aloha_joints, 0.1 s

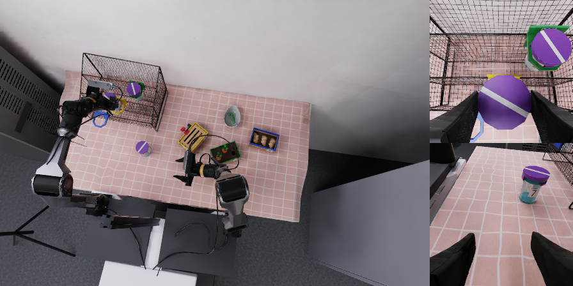R joints 21 104 -27 -75 -57 12, 196 -18 81, 2 88 -48, 100 2 8, 64. L joints 2 89 -77 -8 47 8, 413 292 244, 56 -2 -83, -5 -100 -1, 59. Camera -6 -209 1212, 29 4 -96, 14 -99 1
[0.038, 1.554, -1.348, -0.132, 0.829, 0.134, 0.59, 0.371, 1.810, -0.480, -1.317, -0.989, 0.215, 0.64]

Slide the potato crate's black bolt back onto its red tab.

[0.034, 1.538, -1.307, -0.144, 0.782, 0.151, 0.17, 0.371, 1.810, -0.480, -1.317, -0.989, 0.215, 0.65]
